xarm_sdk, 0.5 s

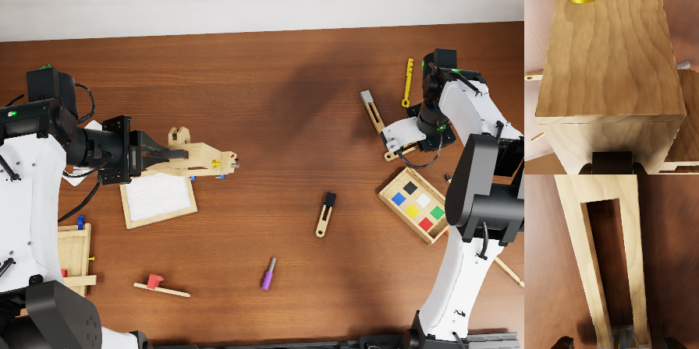R 439 -349 18, 5 -19 -98, 97 25 0, 36. L 333 188 226, 19 -67 -72, 96 -1 27, 14. Camera 27 32 896, 37 -2 -93, -5 -100 0
right.set_servo_cartesian([438.9, -349.0, 18.0, -180.0, 11.0, 104.3])
right.set_gripper_position(324)
left.set_servo_cartesian([333.1, 187.7, 226.2, 159.4, 40.0, 75.9])
left.set_gripper_position(128)

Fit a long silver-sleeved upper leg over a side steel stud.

right.set_servo_cartesian([428.6, -317.8, 21.6, -180.1, 10.9, 110.0])
right.set_gripper_position(328)
left.set_servo_cartesian([333.2, 187.6, 226.3, 159.4, 40.0, 75.9])
left.set_gripper_position(0)
